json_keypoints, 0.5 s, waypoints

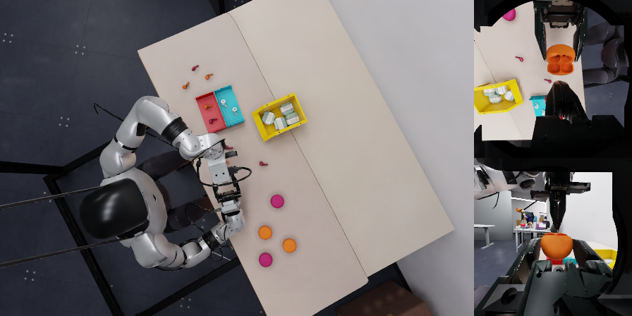R 257 -24 155, 14 95 26, 99 -16 5, 49. L 267 21 184, 1 -22 -98, -99 15 -5, 0. Camera 290 -60 1077, 3 8 -100, 92 -40 0
{"right": {"points": [240.2, -138.8, 122.9, 223.4, -18.7, 152.8, 291.4, -29.9, 156.4]}, "left": {"points": [265.4, 47.4, 300.7, 257.1, 22.8, 183.1, 276.8, 19.7, 184.1]}}

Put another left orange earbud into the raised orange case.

{"right": {"points": [239.4, -141.1, 123.4, 244.2, -24.5, 154.1, 269.8, -28.8, 155.4]}, "left": {"points": [253.3, 113.6, 260.0, 239.7, 61.7, 148.5, 298.8, 70.7, 153.2]}}
